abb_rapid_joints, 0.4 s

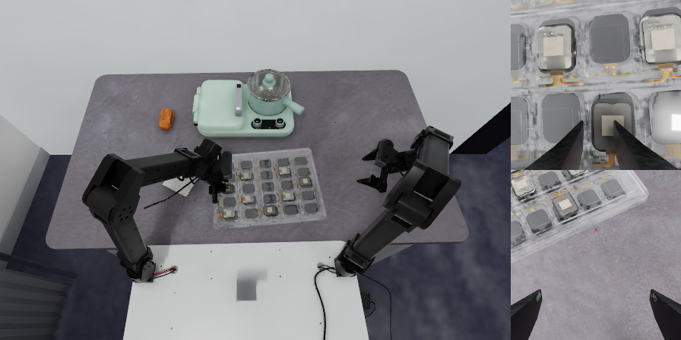R joints -36 98 73 -75 -37 -108, 279 -384 125, 24 57 -79, 92 -39 0, 87. L joints -32 101 56 -24 15 54, 284 68 25, 11 -41 -91, -99 -3 -11, 24. Camera -145 -11 916, 48 -3 -88, -3 -100 2
T_ROB_R: MoveAbsJ [-36.4,98.2,72.9,-74.6,-37.3,-107.6], vmax, fine, tool0;
T_ROB_R: g_MoveTo 87.1;
T_ROB_L: MoveAbsJ [-31.9,101.2,55.9,-23.8,15.3,54.4], vmax, fine, tool0;
T_ROB_L: g_MoveTo 24.3;

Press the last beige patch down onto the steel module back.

T_ROB_R: g_MoveTo 87.8;
T_ROB_L: MoveAbsJ [-30.7,96.2,59.5,-32.3,15.9,55.6], vmax, fine, tool0;
T_ROB_L: g_MoveTo 24.0;
